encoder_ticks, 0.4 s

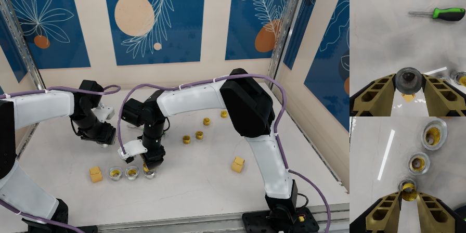R joints 58 118 90 -54 -7 -55, 209 61 61, -3 18 -98, 92 40 4, 26. L joints -17 81 53 -41 0 2, 293 212 99, 34 -11 -93, -31 -95 0, 47. Camera -297 19 676, 77 -7 -64, -9 -100 0
2705,3390,3076,1429,1970,1418,26,1852,2965,2646,1583,2051,2065,47

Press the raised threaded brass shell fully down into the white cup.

2703,3410,3070,1430,1966,1422,22,1852,2965,2646,1583,2051,2065,43
